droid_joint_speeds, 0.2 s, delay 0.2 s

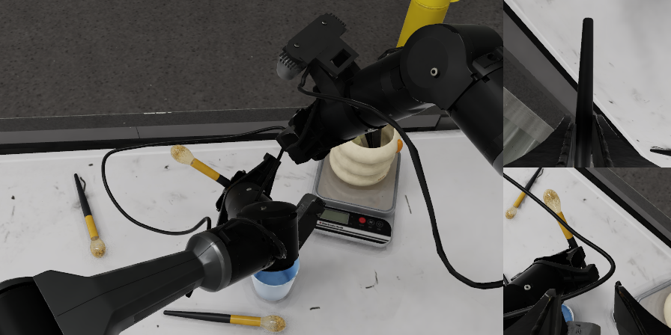R joints 22 95 -94 20 62 -29, 372 -75 288, 38 48 -79, 75 -66 -3, 38. L joints -54 120 -90 56 60 33, 404 4 117, 72 21 -66, -63 59 -51, 12. Camera 8 -8 717, 59 -2 -81, -4 -100 0

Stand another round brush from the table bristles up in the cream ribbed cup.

[0.00, 0.01, -0.01, -0.01, 0.02, 0.00, 0.62, -0.21, -0.06, 0.05, 0.32, -0.01, 0.33, 1.00]
